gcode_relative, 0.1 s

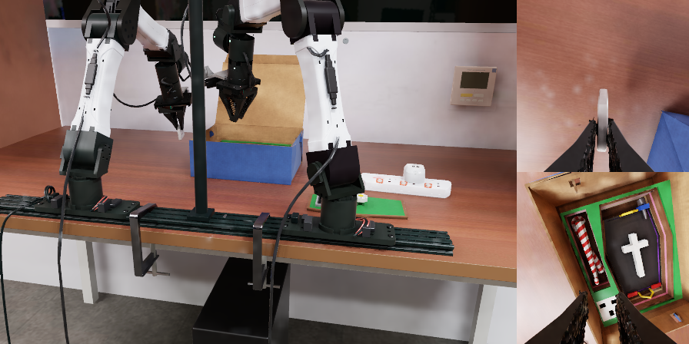R 311 17 160, 20 12 -97, 93 -33 15, 21. L 469 232 90, 31 -4 -95, 16 -98 10, 7. Camera -749 -257 367, 93 19 -31, 20 -98 1

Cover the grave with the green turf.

T1 G91 G1 X-6.2 Y-11.2 Z-2.6 A0.5 B0.0 C-2.7 S20.3
T2 G91 G1 X-5.1 Y-2.0 Z4.1 A-0.5 B-1.4 C-2.3 S0.0
